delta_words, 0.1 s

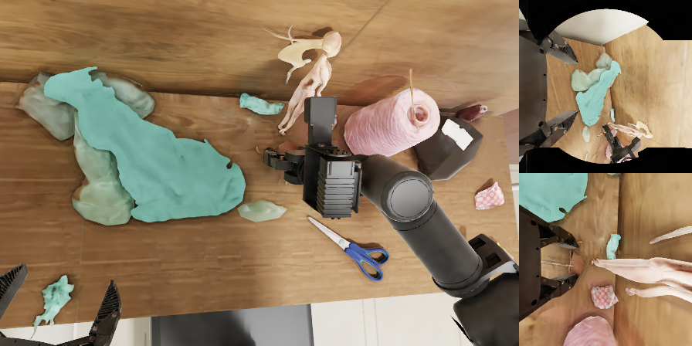R 225 677 156, -3 92 39, 100 0 8, 61. L -133 519 -54, 19 60 77, 98 -4 -21, 108. Camera 702, 23 96 15, 97 -24 0

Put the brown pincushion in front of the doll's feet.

R left 1 down 8 away 9 tipaway 0 close 41
